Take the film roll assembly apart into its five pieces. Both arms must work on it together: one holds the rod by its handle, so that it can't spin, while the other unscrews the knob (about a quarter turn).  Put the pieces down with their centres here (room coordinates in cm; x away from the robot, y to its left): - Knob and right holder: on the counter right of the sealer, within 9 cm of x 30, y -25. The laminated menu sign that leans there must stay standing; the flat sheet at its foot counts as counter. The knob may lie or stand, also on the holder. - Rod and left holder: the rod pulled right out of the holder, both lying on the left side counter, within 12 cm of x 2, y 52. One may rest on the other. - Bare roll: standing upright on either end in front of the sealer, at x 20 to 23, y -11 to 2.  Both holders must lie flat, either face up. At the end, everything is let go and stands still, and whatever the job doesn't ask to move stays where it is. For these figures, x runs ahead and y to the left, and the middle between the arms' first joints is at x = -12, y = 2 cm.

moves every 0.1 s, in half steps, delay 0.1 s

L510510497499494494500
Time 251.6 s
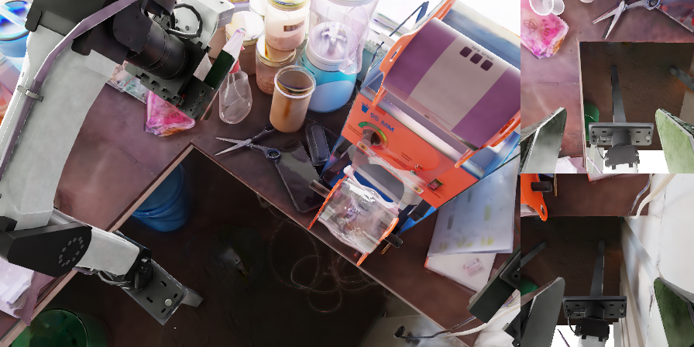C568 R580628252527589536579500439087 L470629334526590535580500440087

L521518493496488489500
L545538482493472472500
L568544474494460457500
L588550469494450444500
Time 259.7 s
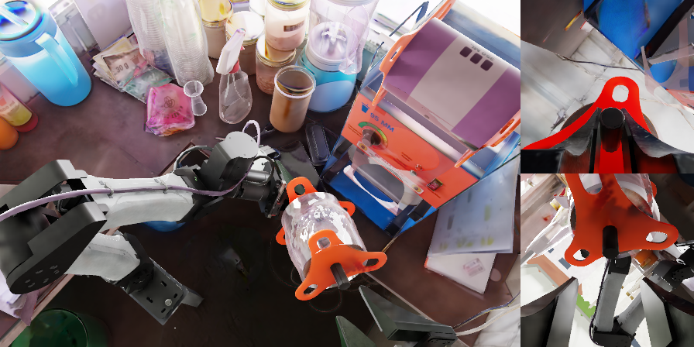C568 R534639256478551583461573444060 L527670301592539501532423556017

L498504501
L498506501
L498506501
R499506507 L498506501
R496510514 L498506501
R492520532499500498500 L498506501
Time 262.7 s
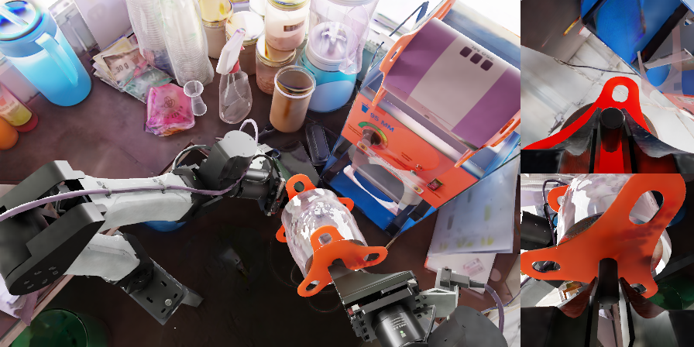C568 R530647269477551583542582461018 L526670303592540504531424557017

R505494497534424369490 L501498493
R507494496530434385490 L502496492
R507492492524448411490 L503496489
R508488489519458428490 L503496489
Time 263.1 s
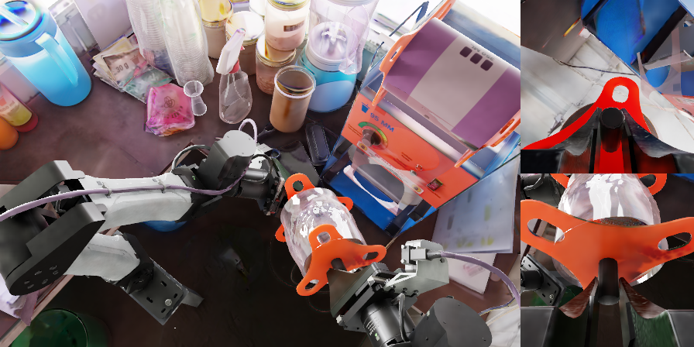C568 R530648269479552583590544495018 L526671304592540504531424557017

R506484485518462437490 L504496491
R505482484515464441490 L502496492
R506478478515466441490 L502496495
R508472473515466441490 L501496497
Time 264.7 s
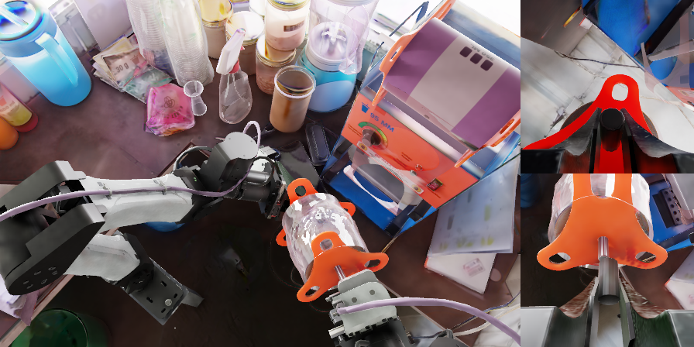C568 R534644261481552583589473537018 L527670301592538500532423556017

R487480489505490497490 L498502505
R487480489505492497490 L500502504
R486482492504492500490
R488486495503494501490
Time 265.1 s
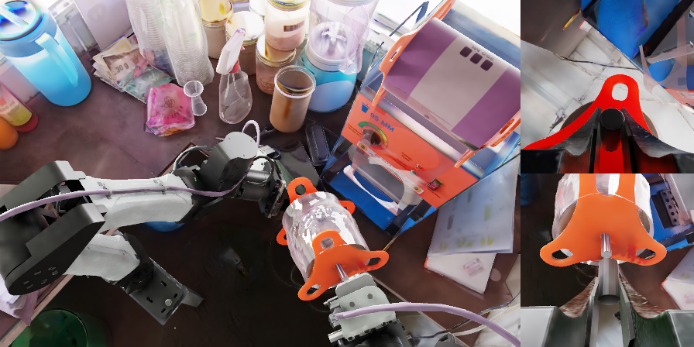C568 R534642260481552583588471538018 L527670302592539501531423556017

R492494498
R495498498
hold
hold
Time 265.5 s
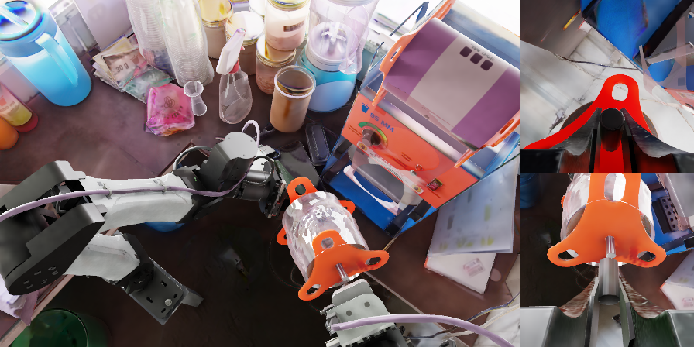C568 R532641259479551584587470540018 L527670302592539501531423556017

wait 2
R509504500501506502490
R517506497502512503490
R537512493507524508490 L495502496497502502490
R552520491507536512490 L489502492493504504490
R562532495510544517490 L477506483482510508490
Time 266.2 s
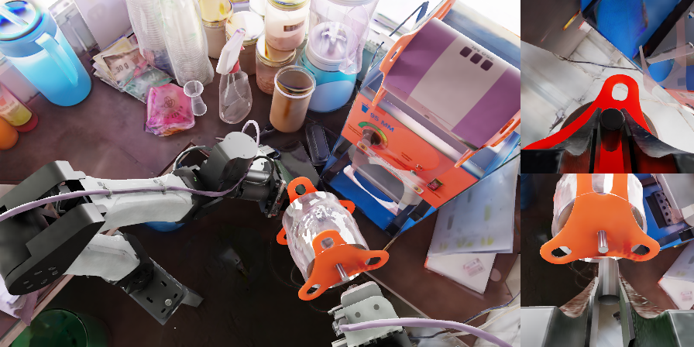C568 R536641258485550586590471533018 L527670302592539502531423556017

R564536503512546518490 L464506472473516508490
R565548519513548520490 L457500460466522510490
R568556528515550519490 L454494450461526508490
R557540528514540513490 L465492449469526506490
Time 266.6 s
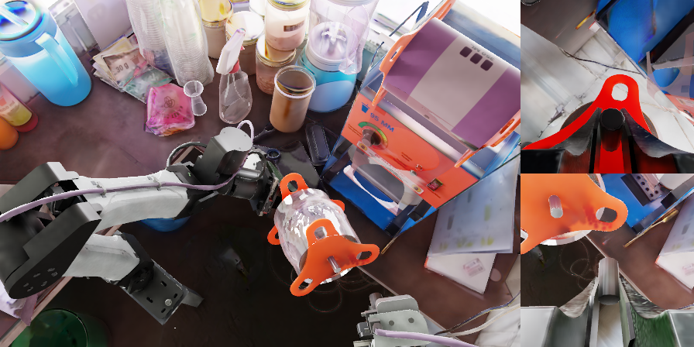C568 R544648257500545589597477511018 L522672302590544496536432564017

R563538531514544508490 L466490448466526505490
R571538536517548506490 L464488447464528506490
R565540530515546506490 L467484454468524504490
R568544531516548507490 L464482452465526503490
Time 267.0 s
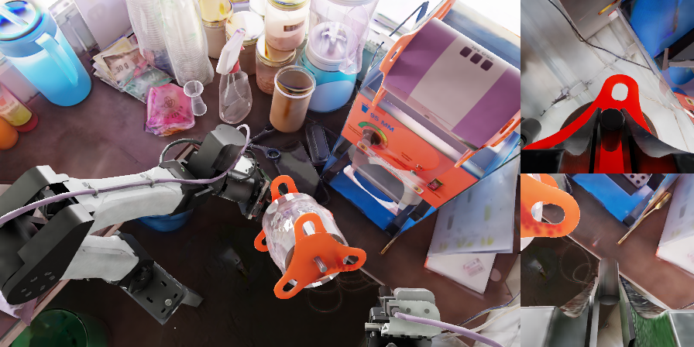C568 R550657260512543589599484495018 L517674298587547485543443570017

R575540536517552506490 L460484445463528503490
R569538533516548507490 L464484447464526502490
R570544532516550507490 L470490446461526504490
R573540532520554507490 L475494443457526508490
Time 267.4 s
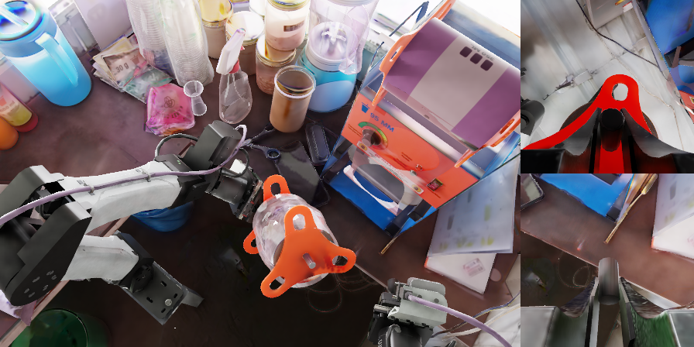C568 R557666264525543587597489477018 L513674296585548476548451573017

R567534529519548505490 L480496447458524507490
R569534533520548503490 L486504450453520510490
R573530537522548502490 L491510448450518512490
R567524534522542499490 L495508450451518511490
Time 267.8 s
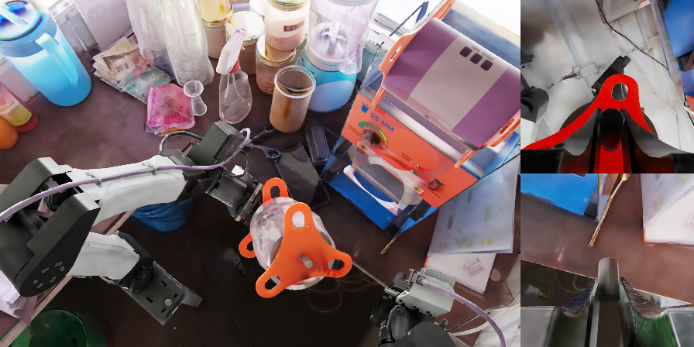C568 R564676269538544581591494460018 L512676293581549467554461575017

R567520543521536497490 L496504452451516511490
R565514551522528495490 L499500448450516512490
R568518560522524495490 L499500448448516513490
R553498546521518493490 L496496452453514510490
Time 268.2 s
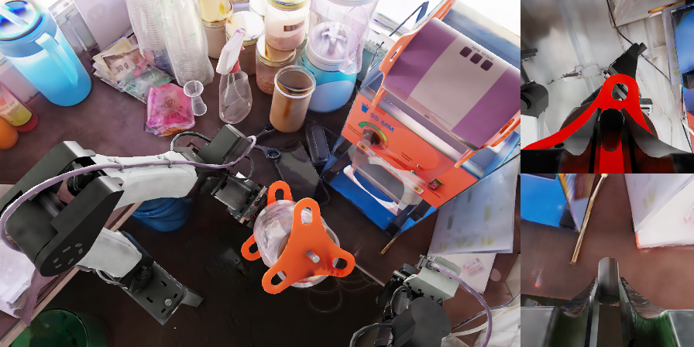C568 R571686274546546576586497450018 L513680292577551460558473577017

R558484555525516488490 L494494453453514510490
R562478566524514486490 L493494451452514508490
R566496569519514489490 L495494450450514509490
R558498555517514490490 L493492451452512508490
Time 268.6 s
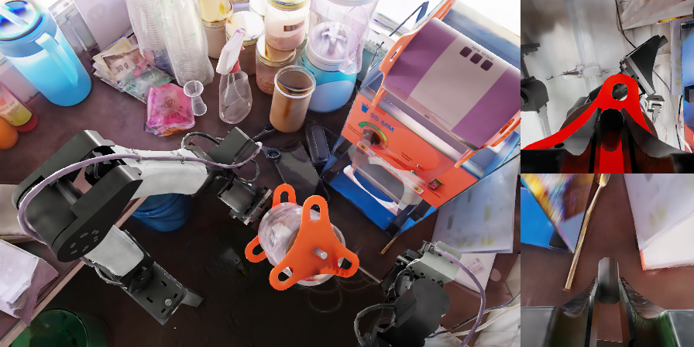C568 R576692282547545576586498449018 L514683290573551455560483578017

R551496542517514490490 L493486454457512506490
R548496533516514491490 L492482457461512504490
R544498526515514494490 L491480459463512503490
R540498519513514495490 L489480460463510503490
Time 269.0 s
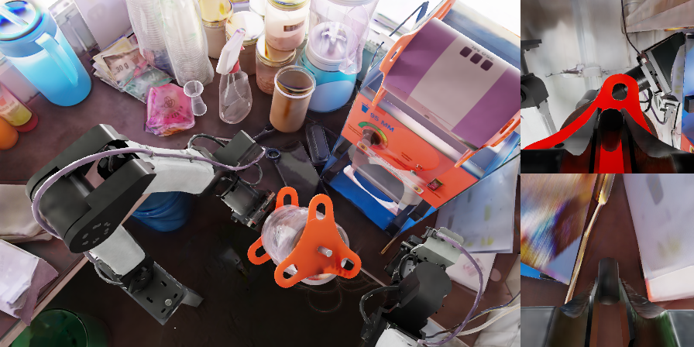C568 R580695289548542577586498448018 L515685289571551452561489579017

R536498515511512496490 L488480458463510503490
R530498513511512496490 L488480458464510502490
R526498510510512497490 L488480458464512502490
R525502509510512497490 L488480458466512501490
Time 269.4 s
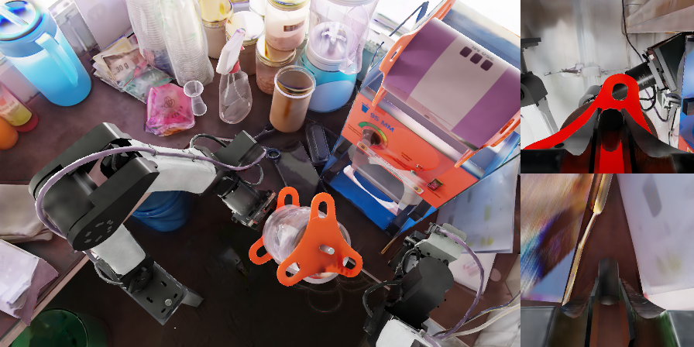C568 R583697292549540577585498447018 L515685289571551451561492579017

R524504507508512498490 L487478459468512500490
R524508505508512498490 L487478459468512500490
R520508498506512499490 L487478464469510499490
R518508495504510500490 L488480470474508498490
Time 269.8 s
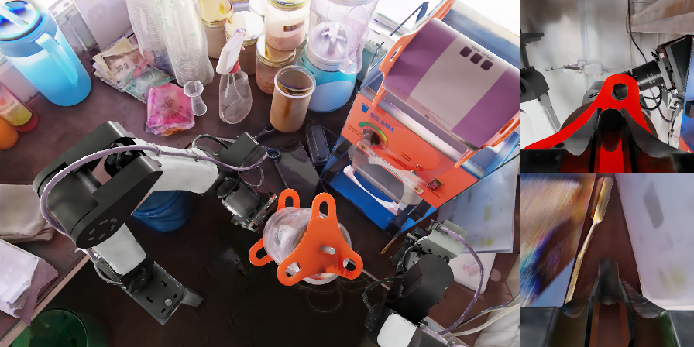C568 R584697294549538578585498447018 L515685287569549447562497578017

R516508491503510501490 L489482476480506497490
R515508489503510501490 L491486484487504498490
R513508490503510501490 L494490490492502498490
R513508490503510501490 L497496495
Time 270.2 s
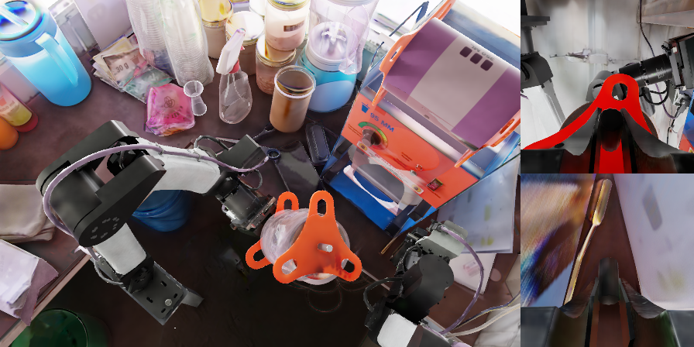C568 R585697294550537578585499447018 L514683284568543441564502577017

R511508491500510500490
R509508491498508501490
R506508490498508501490
R504508491
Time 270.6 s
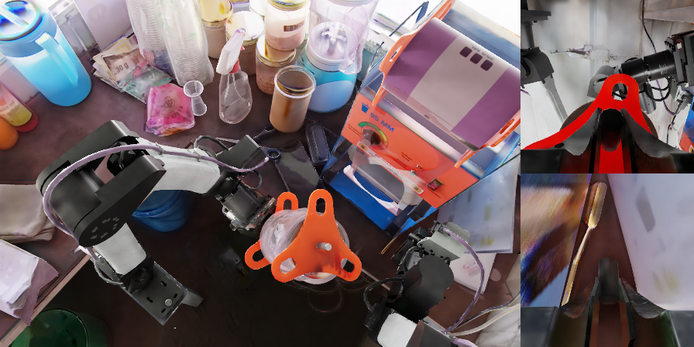C568 R586697294552536578583499445018 L514682284569542440564503576017

R502508492
R499508494
R497508495
R497508495
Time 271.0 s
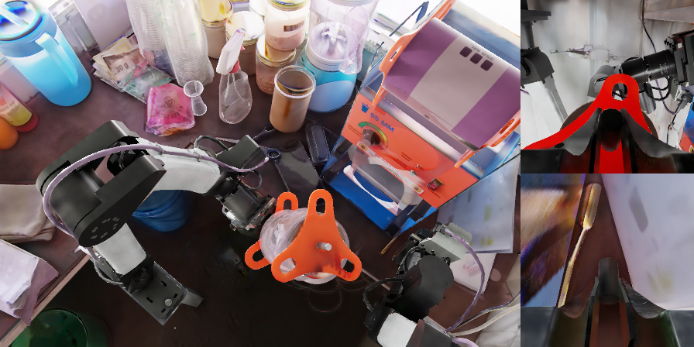C568 R587697294554535577582499443018 L514682284569542440564503576017

R495508496
R495508496
R495508496
R495508496
R496508497
R496508497
R496508497
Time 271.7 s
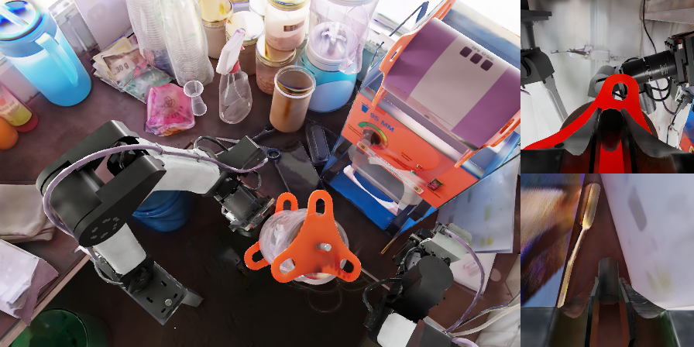C568 R587697294554535577582499443018 L514683284568542440564504576017

R496508497
R496506497
R496506497
R496506497
R498506497497498502514
R498506497497498502510
R496506497497498502509
R495506498
R493506499
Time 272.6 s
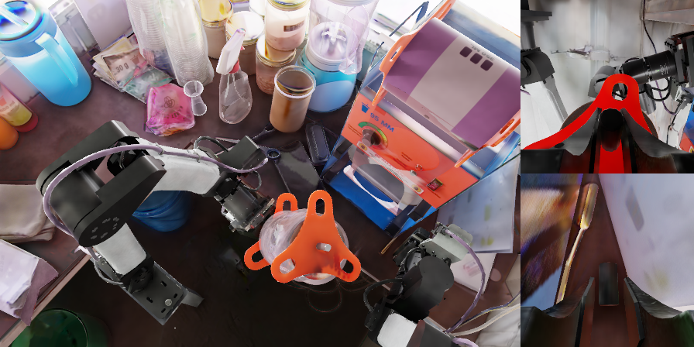C568 R587697293554535576582499442028 L514683284568542440564504576017

R495506498
R488498491
R484488484
R470464462
R460440449
R453410441497500502500
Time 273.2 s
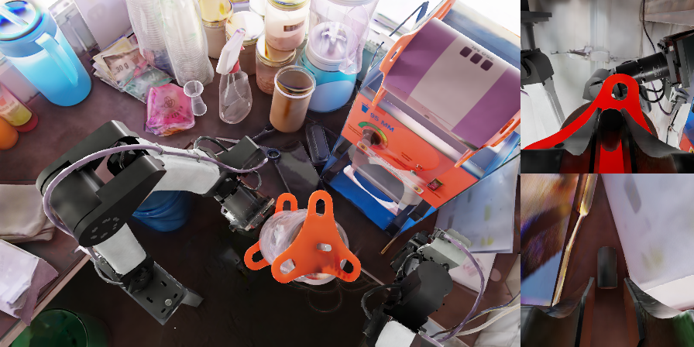C568 R584697288553540575582499442028 L514683284568542440564504576017

R460378449498502501500
R459358452497502504500
R458366441490504508500
R458372437484506511500
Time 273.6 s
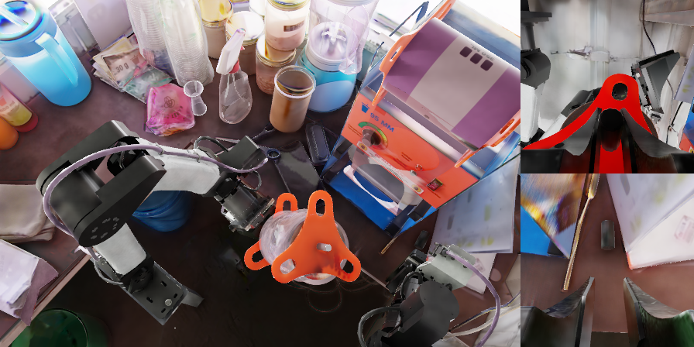C568 R576682277551544573582499443028 L514683284568542440564504576017

R458372432482508512500
R450376434482508517500
R445380434483510519500
R428384453490516526540
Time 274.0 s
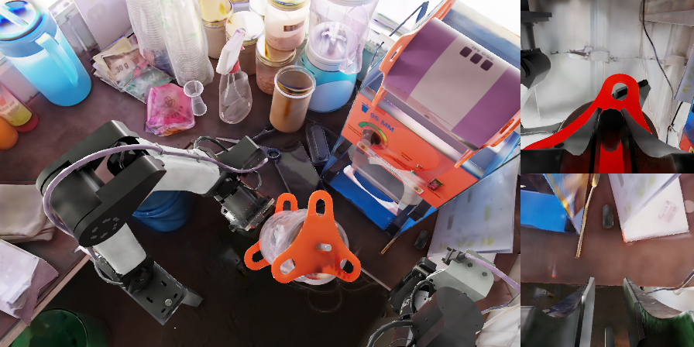C568 R568664268548556568582499443028 L514683284568542440564504576017

R416388469495520532540
R408390487501526538540
R408396496503534542521
R407404502504538544514
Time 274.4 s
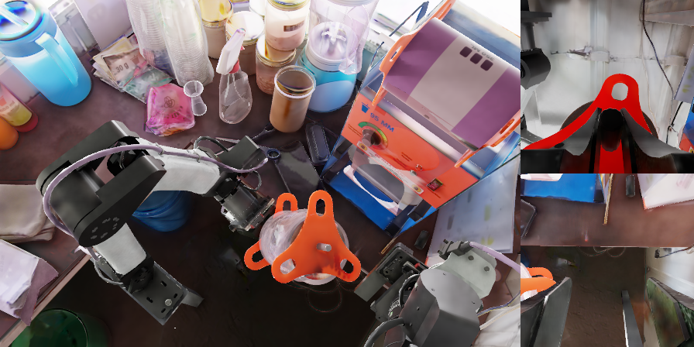C568 R553649265538570561580508440078 L514683284568542440564504576017

R408408503506542544500
R415428504510544543500
R421446505511542540500
R437462506512538534500
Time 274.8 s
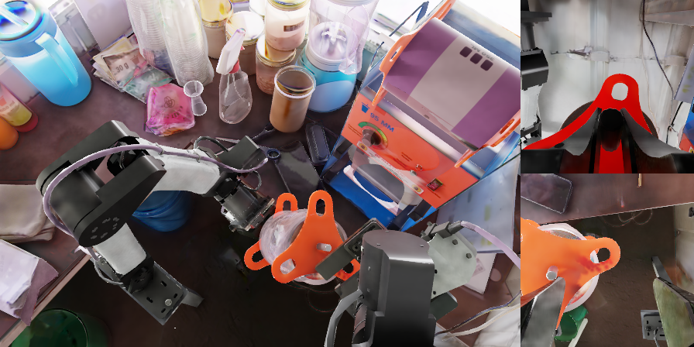C568 R536639266529580552569520430086 L514683284568542440564504576017

R448466513516534528500
R456466520518530524500
R461464524521524521500
R467462527521522518500
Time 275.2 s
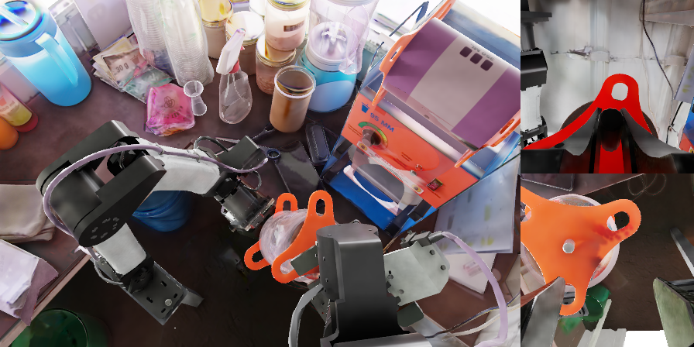C568 R526641264524586545557526422086 L514683284568542440564504576017

R472462527522518515500
R476460527523514512500
R481460527522512511500
R482460529522510511500
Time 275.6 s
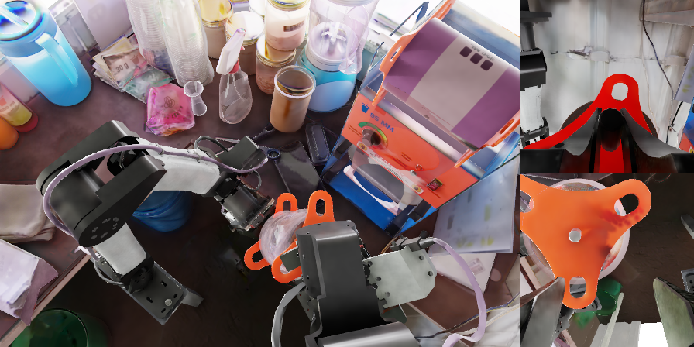C568 R522641265521587543550528418086 L514683284568542440564504576017

R480460530522510511500
R477462529522508511500
R479460528522508511500
R485460527523506508500
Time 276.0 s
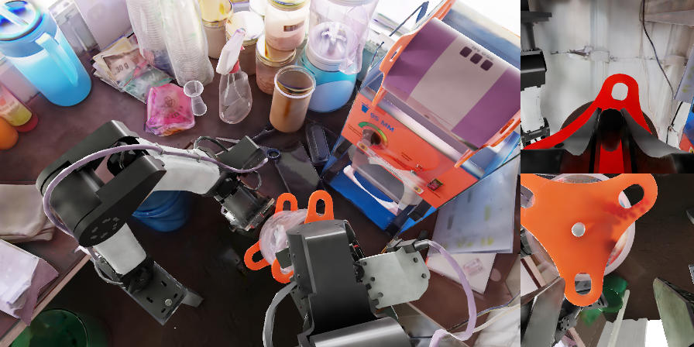C568 R520642265520588543546530417086 L514683284568542440564504576017

R491460525522506506500
R491458525522504506500
R493460524521502504500
R493460524521502504500
